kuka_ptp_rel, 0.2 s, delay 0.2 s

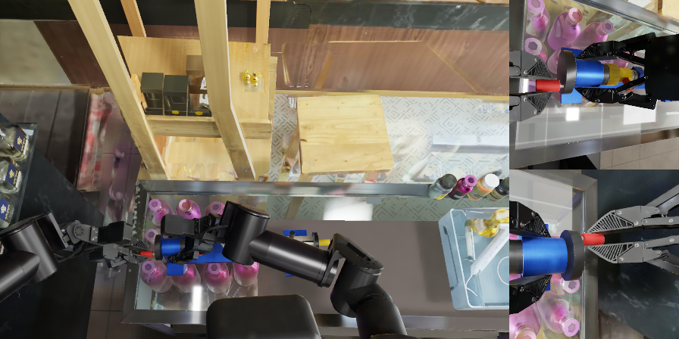R joints -47 -5 74 -87 -15 54 34, 342 218 73, -4 59 -81, 100 2 -3, 49. L joints 68 97 33 -108 31 1 -41, 317 294 107, 2 -52 -85, -100 -5 0, 17. Camera 52 12 1342, 39 -1 -92, 2 -100 2

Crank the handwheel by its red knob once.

R: GRIP(4.1)
L: PTP_REL {A1 0.67, A2 0.57, A3 -0.19, A4 0.48, A5 0.15, A6 -0.55, A7 0.75}
L: GRIP(0.0)
